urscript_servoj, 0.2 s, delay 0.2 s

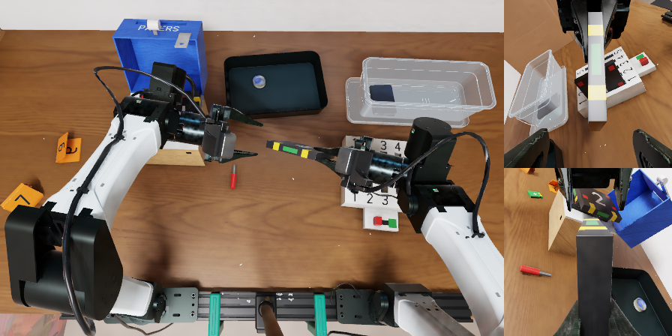R joints 2 71 37 -4 -64 -64, 286 -95 212, 34 90 -26, 86 -18 48, 14. L joints -11 98 69 -42 75 99, 310 33 226, -6 -96 -26, -85 19 -49, 54. Camera 62 33 786, 32 0 -95, 1 -100 0
servoj([0.0294, 1.2336, 0.6488, -0.0653, -1.1250, -1.1249]) # right
rq_move(216) # right
servoj([-0.1902, 1.7029, 1.2122, -0.7351, 1.3078, 1.7287]) # left
rq_move(104) # left

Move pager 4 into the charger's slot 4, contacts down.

servoj([0.0297, 1.2333, 0.6477, -0.0650, -1.1250, -1.1231]) # right
rq_move(255) # right
servoj([-0.2833, 1.6534, 1.0849, -0.3722, 1.2412, 1.4238]) # left
rq_move(101) # left
